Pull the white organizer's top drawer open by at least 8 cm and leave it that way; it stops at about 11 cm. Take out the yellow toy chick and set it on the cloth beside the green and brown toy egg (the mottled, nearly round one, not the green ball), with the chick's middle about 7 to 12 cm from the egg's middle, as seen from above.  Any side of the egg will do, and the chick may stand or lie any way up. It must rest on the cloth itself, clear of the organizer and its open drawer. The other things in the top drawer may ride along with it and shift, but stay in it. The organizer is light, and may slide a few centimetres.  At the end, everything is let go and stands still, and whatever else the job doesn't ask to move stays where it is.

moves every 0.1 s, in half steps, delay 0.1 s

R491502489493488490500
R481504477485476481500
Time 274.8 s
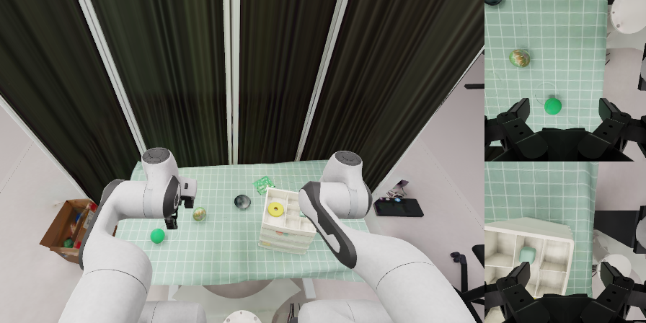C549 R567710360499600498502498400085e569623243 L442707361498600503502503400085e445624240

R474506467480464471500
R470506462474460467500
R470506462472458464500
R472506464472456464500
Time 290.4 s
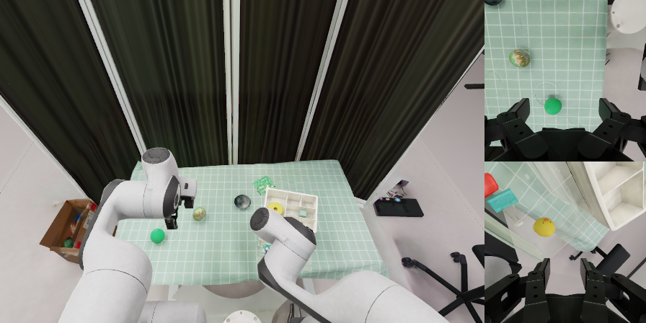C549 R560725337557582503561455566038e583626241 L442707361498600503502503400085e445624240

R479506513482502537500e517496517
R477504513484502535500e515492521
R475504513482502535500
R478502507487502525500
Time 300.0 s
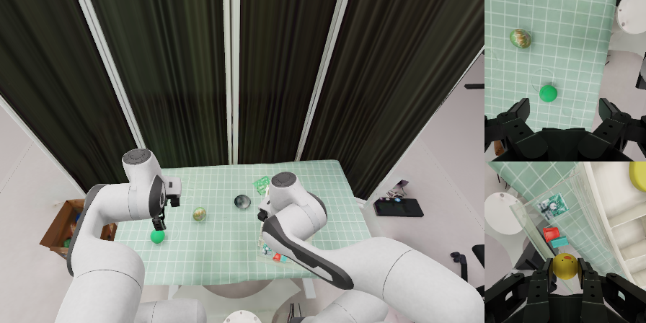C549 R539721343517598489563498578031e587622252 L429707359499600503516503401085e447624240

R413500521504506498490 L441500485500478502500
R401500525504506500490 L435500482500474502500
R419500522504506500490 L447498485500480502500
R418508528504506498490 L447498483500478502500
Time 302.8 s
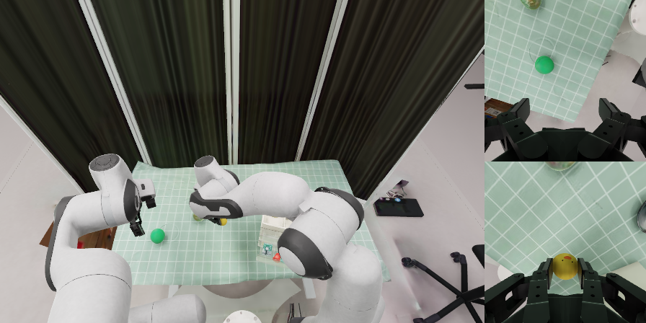C549 R478750382516598486564500577031e539629313 L410707354498600502539503408085e451624240

R449560551510504499490
R447570553510504499490
R456582544510504497490
R466582532510504497490
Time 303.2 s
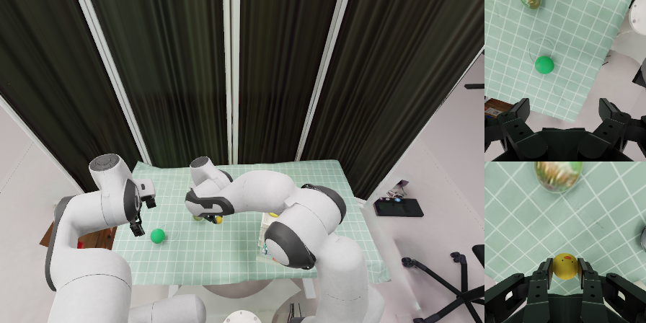C549 R474758386516598486564501577031e534635319 L410707354498600502539503408085e451624240

R477576523510504497490
R483562519510504497490
R487546519512502497490
R487528519512502497490
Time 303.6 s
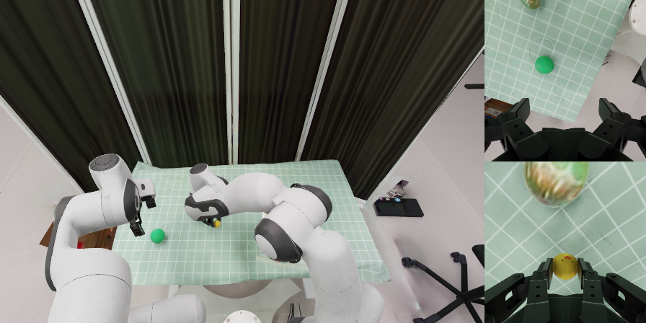C549 R472770387516598485564502577031e530642324 L410707354498600502539503408085e451624240

R489520517512502497490
R489516517512502497490
R489516517512502497490
R491516518512502497490
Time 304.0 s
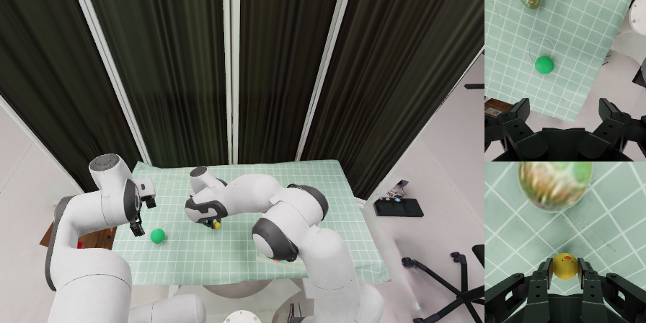C549 R472774388516598485564502577031e529644325 L410707354498600502539503408085e451624240

R491518516512502497490
R491518516512502497490
R491514516512502497490
R491508518512502497490
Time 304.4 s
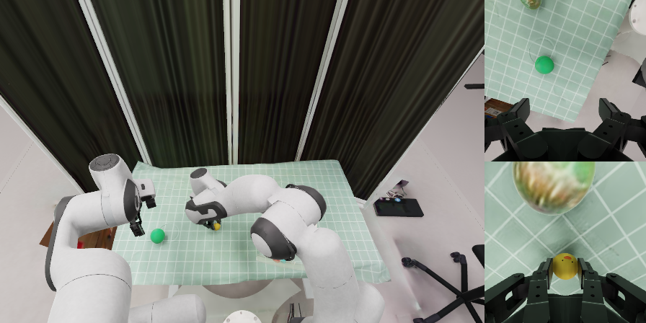C549 R471777388516598484564502577031e528645326 L410707354498600502539503408085e451624240

R491504518514502497490
R491500518514502497490
R493498516512502497490
R493498516512502497490
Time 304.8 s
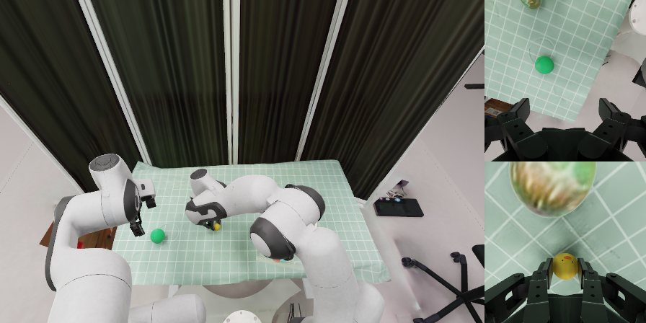C549 R471778388516598486564501577031e527646326 L410707354498600502539503408085e451624240

R493498512510502497490
R496498508508502498490
R498500504
hold
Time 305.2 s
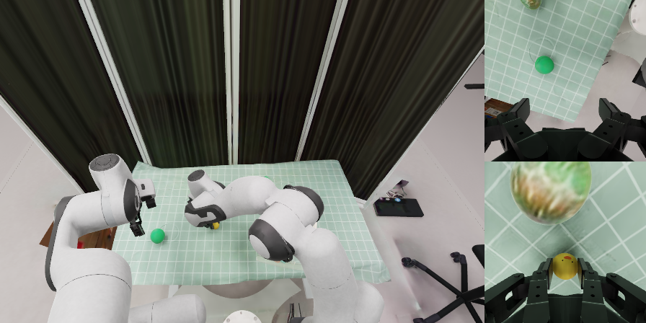C549 R470777390517598490565497576031e527646326 L410707354498600502539503408085e451624240

R504500500
R506500500
hold
hold
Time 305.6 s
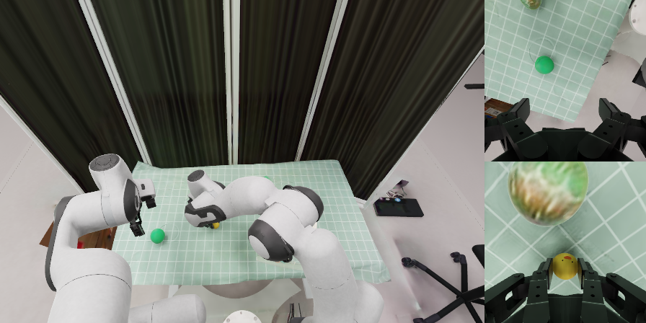C549 R470777390517598490565496576031e526646326 L410707354498600502539503408085e451624240

hold
hold
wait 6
R500498498498500500521
R500498498498500500521
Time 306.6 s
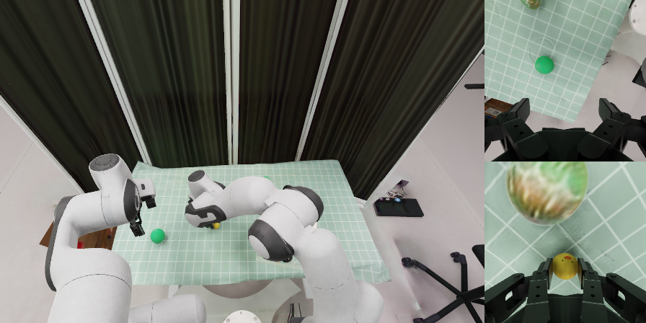C549 R470778390517598490565496576031e526646326 L410707354498600502539503408085e451624240

R500498498498500500521
R500498498498500500514
R500498498498500500506
hold
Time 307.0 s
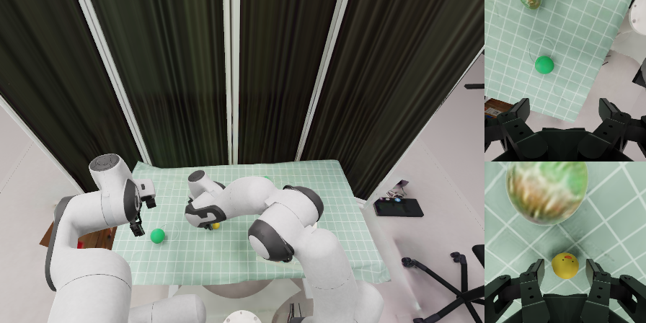C549 R470778390517598490565496576051e527646326 L410707354498600502539503408085e451624240

hold
hold
hold
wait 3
R494454502
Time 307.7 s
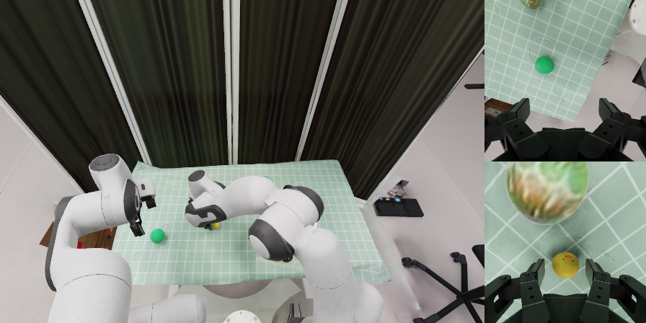C549 R471778390517598490565497576051e527646326 L410707354498600502539503408085e451624240

R490412505
R485370509
R483344509
R488384505
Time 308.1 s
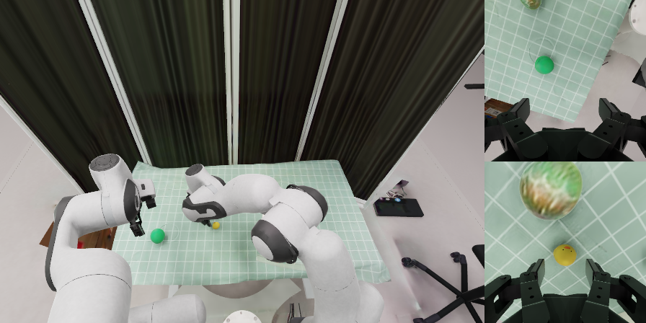C549 R469763391518598490565496576051e529642323 L410707354498600502539503408085e451624240

R494434500
R498482496
R500510496
R500518496
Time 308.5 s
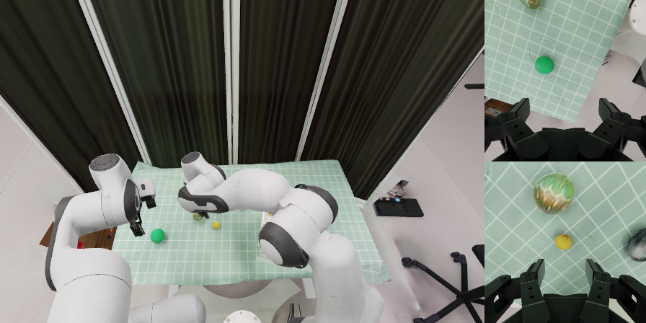C549 R468753392517598491565495576051e532637320 L410707354498600502539503408085e451624240

R498516496
R496514498
R496508502
R496504504
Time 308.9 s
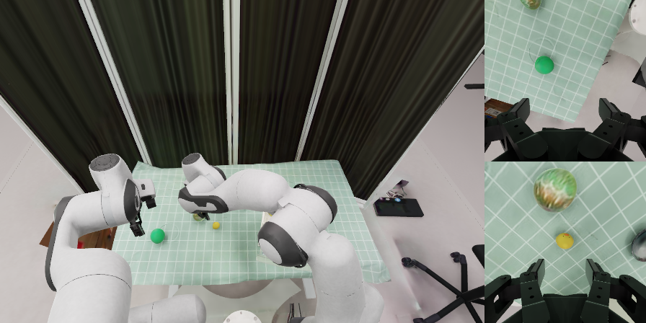C549 R469755391518598489565497576051e532638320 L410707354498600502539503408085e451624240

R496500506
R496498506
R496498506
R496498506
R498498504
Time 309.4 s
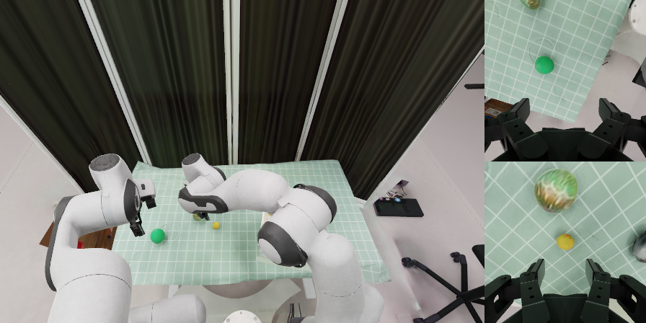C549 R469755391517598489565497576051e531638320 L410707354498600502539503408085e451624240

hold
hold
hold
hold
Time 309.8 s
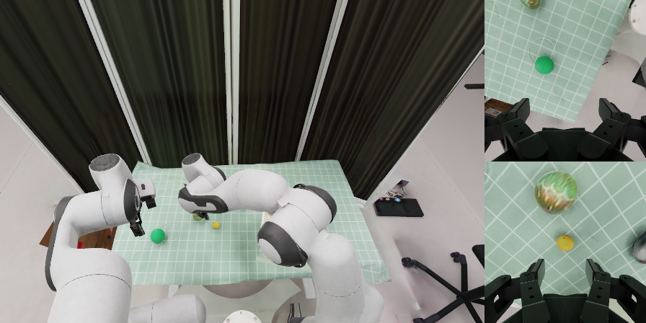C549 R468755391517598489565497576051e531638320 L410707354498600502539503408085e451624240

hold
hold
hold
hold
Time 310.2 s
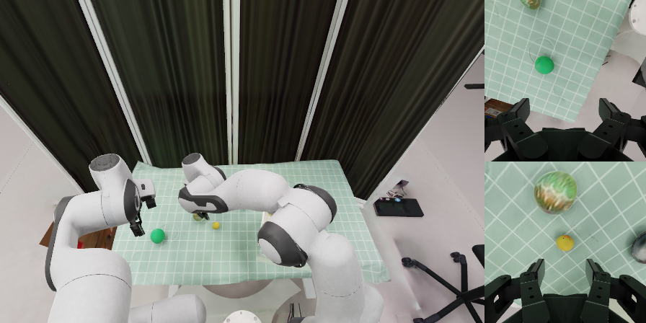C549 R468755391517598490565497576051e531638320 L411707354498600502539503408085e451624240

hold
hold
hold
hold
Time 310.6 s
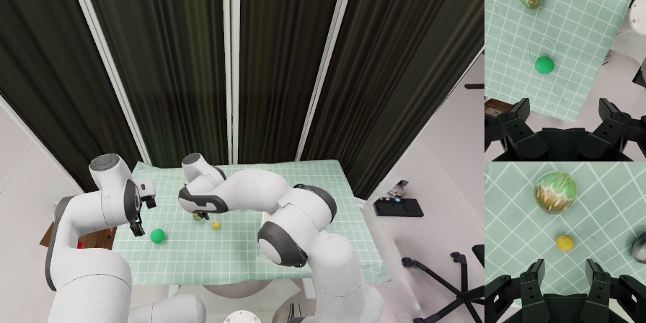C549 R468755391517598490565497576051e531638320 L410707354498600502539503408085e451624240

done
